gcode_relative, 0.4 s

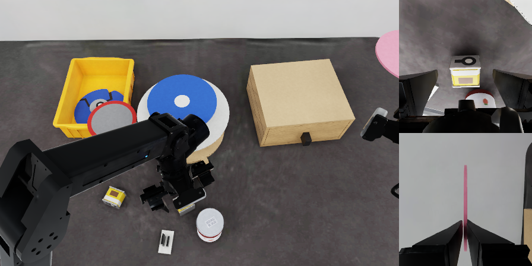R 364 -393 308, 97 -26 -1, -1 0 -100, 4. L 246 39 27, -23 -11 -97, 45 -90 -1, 76. Camera 6 -3 734, 51 0 -86, -1 -100 -1

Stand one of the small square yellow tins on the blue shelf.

T1 G91 G1 X0.0 Y0.0 Z0.0 A0.0 B0.0 C0.0 S0.0
T2 G91 G1 X-0.5 Y0.0 Z-2.7 A-0.2 B0.1 C-0.3 S18.3
